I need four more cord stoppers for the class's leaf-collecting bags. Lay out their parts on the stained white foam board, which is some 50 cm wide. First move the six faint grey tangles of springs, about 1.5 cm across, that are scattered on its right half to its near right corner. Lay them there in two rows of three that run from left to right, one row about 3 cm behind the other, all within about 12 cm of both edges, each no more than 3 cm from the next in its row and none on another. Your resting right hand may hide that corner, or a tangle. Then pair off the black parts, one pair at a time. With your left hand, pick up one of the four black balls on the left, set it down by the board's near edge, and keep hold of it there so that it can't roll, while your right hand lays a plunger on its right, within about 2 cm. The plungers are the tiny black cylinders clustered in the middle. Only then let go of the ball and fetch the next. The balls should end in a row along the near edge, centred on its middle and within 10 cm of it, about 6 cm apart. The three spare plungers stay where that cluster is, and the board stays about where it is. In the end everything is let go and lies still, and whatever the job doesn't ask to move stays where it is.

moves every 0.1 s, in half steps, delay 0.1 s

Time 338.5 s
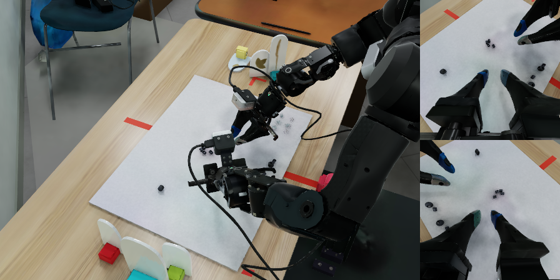C547 R512706444431567471461500592018e595648471 L501706416479562575596499527025e541642345

R463514500500536500500 L396498474500444500500
R481518496498522499500 L399496476502444501500
R494514498500512497500 L420504484502446501500
R498506503 L435510490500446500500
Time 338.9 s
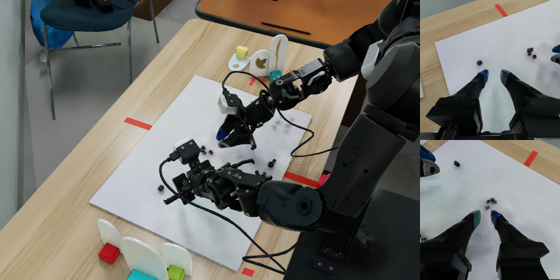C547 R505708444426566487483500598018e590651464 L481706410451563560577499563025e541645349

L464518501498462499500
L479518509500480500500
L489512505500492500500
L494502501
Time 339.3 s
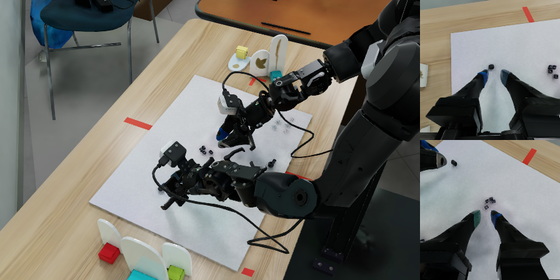C547 R505708444426567488484500599018e590652463 L475710410439564547561498580025e540648356

L496496499
L497496500
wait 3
R490512497 L486510505
R478524496 L476522510
R478526496 L477528508
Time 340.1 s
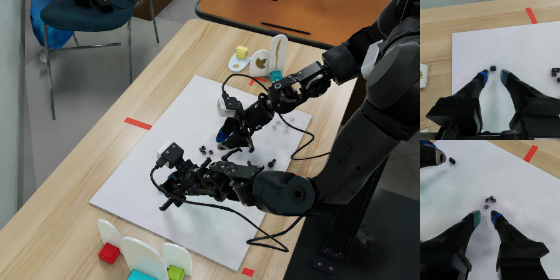C547 R504711444427567489485500599018e588652462 L473711410438563547559498581025e540648359

R481524499 L484528505
R490522500 L492524504
R494516501 L495516504
R497508500502498501482 L497508500499500502475
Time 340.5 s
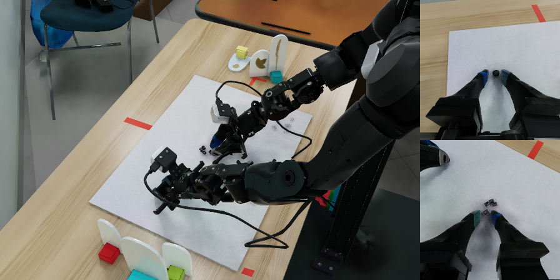C547 R500715444426566489486500599018e583652458 L470716411438563546558498581025e537648367

R498502499502498501482 L499504502499500502475
R502502497500498500490 L502502501498502499487
R502502497498498499490 L503502502498502499487
R502502497498498499490 L500500503500502500487
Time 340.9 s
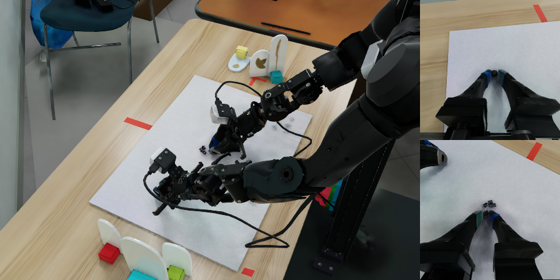C547 R500715444426566489486500599011e583652458 L469716411437562546558498582014e537648368

R502492497 L502492501
R502484497 L502482501
R500468497 L500468503
R500462503 L503464500
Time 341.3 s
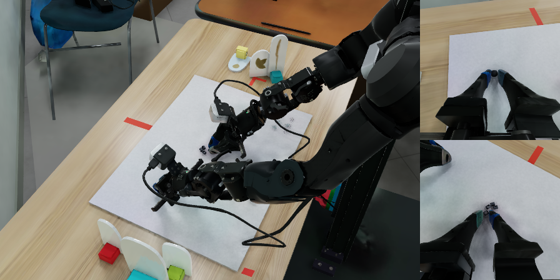C547 R500713443426566488484500599011e583651459 L469713412438563547560499580014e537648366

R501474498 L500474503
R501492498 L500492503
R504502501
R504502501 L503502500
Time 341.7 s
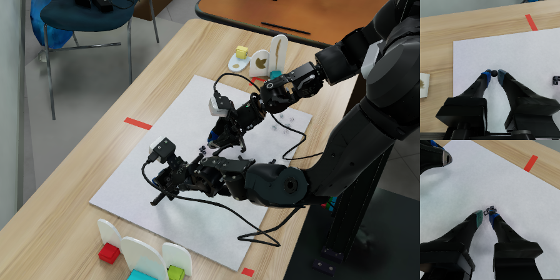C547 R499708443426566488483500599011e586651462 L469709412438563547560499580014e538647361

R504502501
R503502502
R503502502
R503502502
R503504502
R503502502
hold
R503502502
R503502502
R526500509501486498490 L521500508500514500490
R548498515501472498490 L543500516500528500490
R581500529501460498490 L570500523497540500490
R600496525500452500490 L590500533497546500490
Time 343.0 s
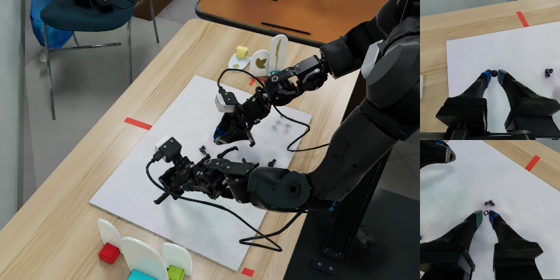C547 R507707446429566476467499594011e591648469 L476709415446562556571499570014e539647358

R611494531501452498490 L606500542500550500490
R614492530500452497490 L611500541500550500490
R615492529498450499490 L612500539500548500490
R617494530501450498490 L611496541502548501490
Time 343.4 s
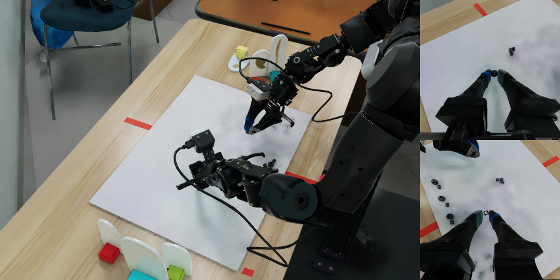C547 R526705452439565455440499580011e602641480 L495709422465563569589499546014e541647352

R612496529502454497490 L611496541500550500490
R606496524500456497490 L611498541500550500490
R566512498500472497490 L610498540500548500490
R528528478501488496490 L608498538500548500490
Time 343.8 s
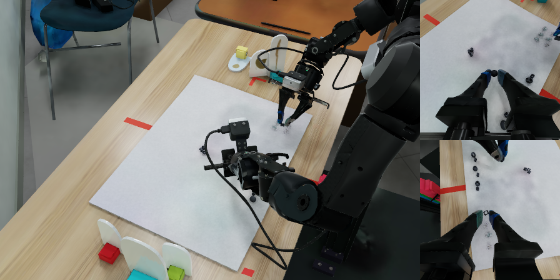C547 R548706457458567438417500556011e608634486 L519708431493563577600499510014e542647351

R502522467 L600496540502550501490
R493514473 L590498536502550501490e498510526
R497510490 L568506532502542501490e497512535
R501504496 L557514531501534498490
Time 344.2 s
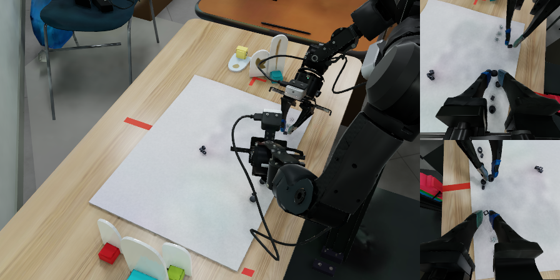C547 R547708452460566437416500553011e607635485 L536708437517562576598499479014e542648354

L534526522499520502490
L519530521499506502490
L509526511
L504520508
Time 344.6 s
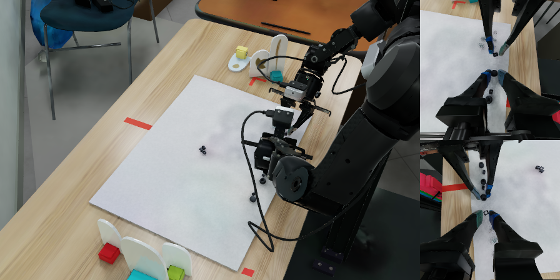C547 R547709452460566437416500554011e606636485 L543713443527562574595498467014e542650361

L500512503
L499504502
hold
hold
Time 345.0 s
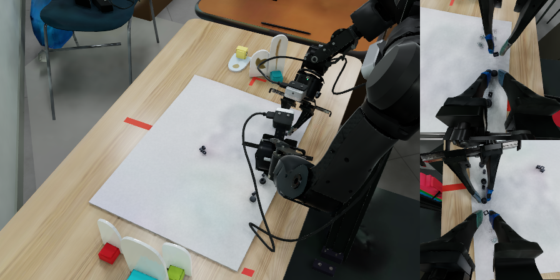C547 R547709452460566437415500553011e606636484 L543714443527562573595498468014e543651363

R499508494500500500508 L499506502502502501508
R498516486 L499510502
R495520484 L500512497
R497522483 L500508500
R498520489 L500506500
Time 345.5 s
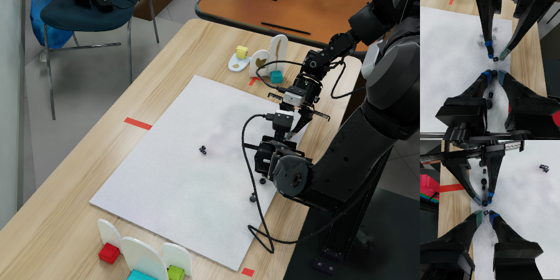C547 R546712449460566437415500553011e605638483 L543716443527561574594498467014e543651364

R499518492 L500504500
R501514496 L501504498
R499510494 L501504498
R499504494499500502514 L501504498
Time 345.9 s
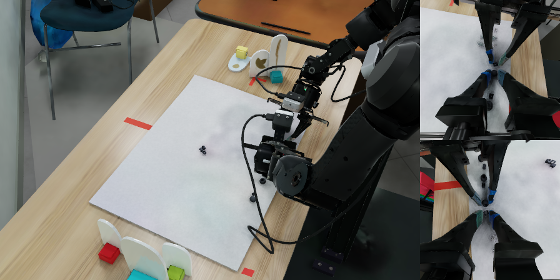C547 R546715449460567437416500554011e603640482 L543716444527561575594498467014e543651364

R497500493499500502508 L501504498
R500500493 L501504498
R503500492
R501500491
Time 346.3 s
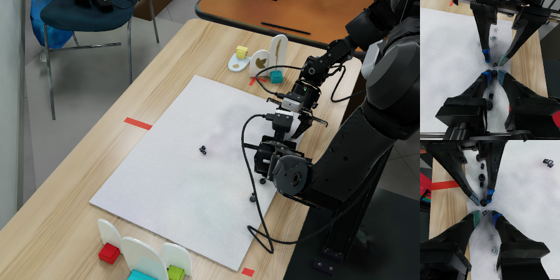C547 R545715449459567438416499554019e603640481 L543716444527561575594498467014e543651364

R501500491
R501500491
R502496494
R504494495
R507488500
R508482506 L498500499
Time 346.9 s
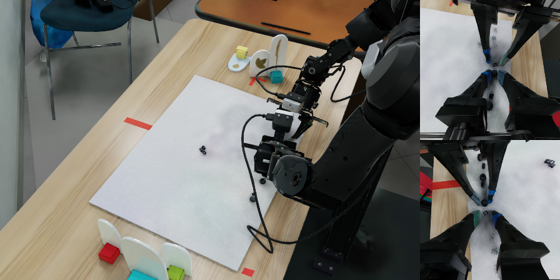C547 R546715449460567438415499553019e604639482 L543716444527561574594498467014e543651364

R507482507 L498500499499500502514
R506486509 L498500499499500502512
R503490510 L500496500500500500506
R503492510 L500494500
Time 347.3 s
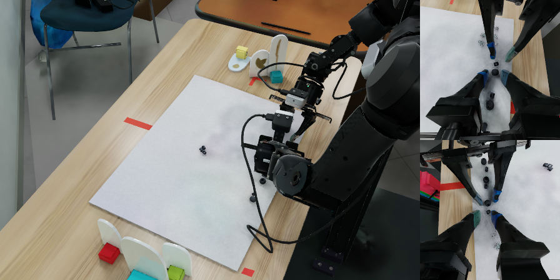C547 R547712449460566437415499553019e605638483 L543716444526562574594500467025e543651364

R501494506 L500490497
R499496504 L500484497
L498486499
R499500504 L499490502
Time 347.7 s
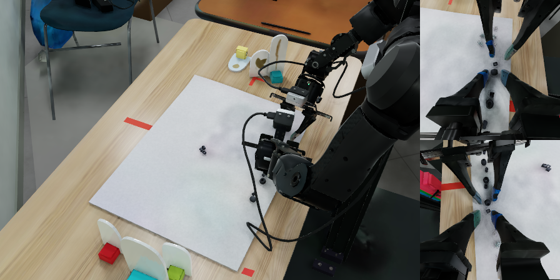C547 R547711450460566437415499553019e606637484 L543715443526563573594501466025e542651364

R499500504 L500494500
L500496500
L500496500
L500496500
L500494500
L499494502
L500496500
L500496500
L500496500
L500496500
L500496500
R504478505 L498472496
R506458509 L495448489
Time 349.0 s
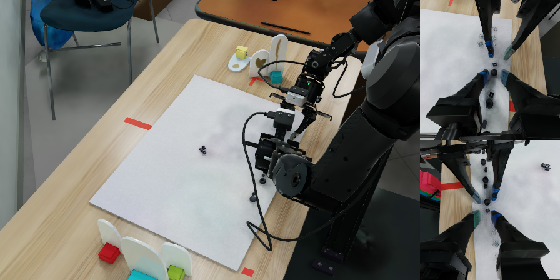C547 R548711450460566437415500553019e606636484 L543714443526564573594500466025e542650362

R510438517 L491424479
R513426519 L487414466
R517434524499498502516 L485422462504500498510
R517446524499498502516 L487434463503500500510
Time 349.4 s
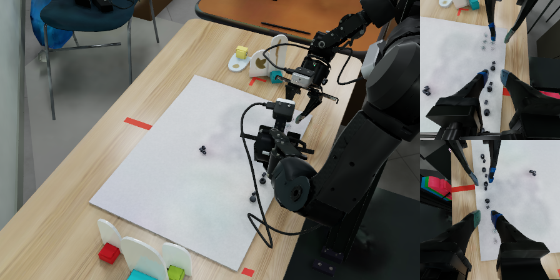C547 R551699455460567437416500554022e612628488 L541701437526563573594499467027e540646353

R512462518500498500509 L491456471503500500505
R507472515 L492468480
R501484506 L498482489e487482488
R496492502 L500490497e488488496
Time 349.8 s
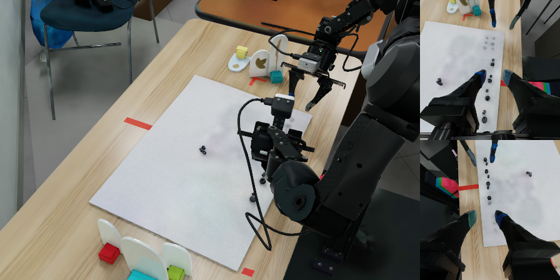C547 R554693459461567437415501553034e615622491 L539694431526563573595499467034e539642346

R495496496 L502494501
R494496498 L500494503
R496496499 L500494503
R496498499 L499496502
R496498499 L499496502
R495496496 L500496503
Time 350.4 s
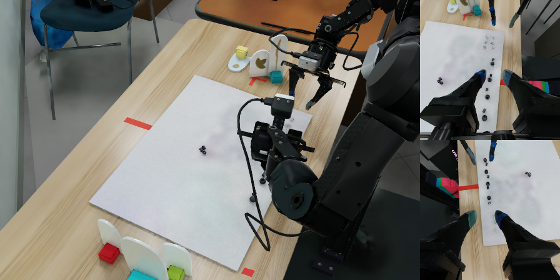C547 R554692459461567436415501553034e615622491 L539693431526563573594499467034e538641345

R495496496 L502494501
R496498499 L502494501
R496498499 L502496501
R496498499
R496498499
R497498498 L499496502
R496498499
R496498499
R496498499
R496498499
R497498498
R497498498
R496498499
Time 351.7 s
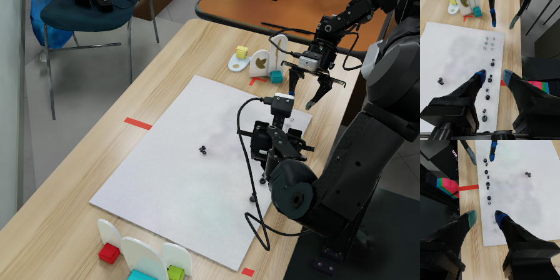C547 R554692459461567436415501553034e615622491 L539693431526563573594499467034e538641345

R496498499
R496498499
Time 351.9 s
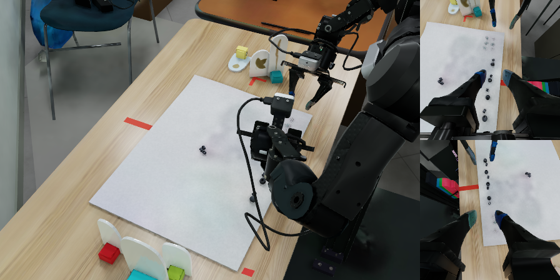C547 R554692459461567436415501553034e615622491 L539693431526563574594499467034e538640345

done
